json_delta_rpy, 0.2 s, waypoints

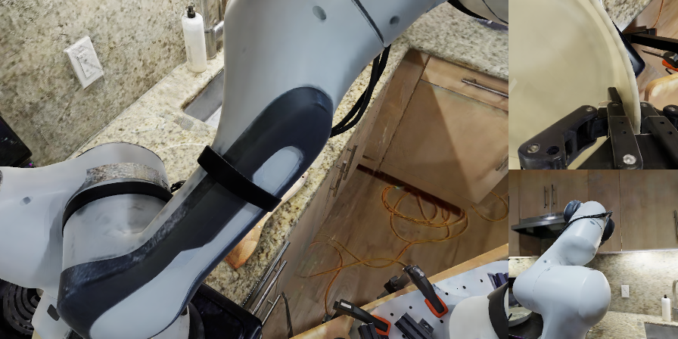R 224 471 353, -8 -31 -95, -14 -94 32, 6. Camera 22 424 939, 55 -22 -80, -38 -93 0

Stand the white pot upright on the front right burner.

{"arm": {"position": {"x": 1.7, "y": 3.7, "z": 2.7}, "rotation": {"roll": 2.2, "pitch": -0.7, "yaw": 0.1}, "grip": 0.00}}
